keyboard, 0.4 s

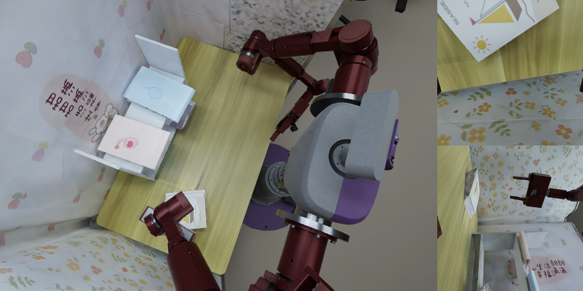R 252 938 270, -63 -15 -76, 14 -99 8, 92. L -146 834 -98, 0 99 -14, 88 -7 -47, 92. Camera 1043, 0 97 23, 100 0 0

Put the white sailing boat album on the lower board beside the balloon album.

R> d48 r5 s13 k1 l2 x1
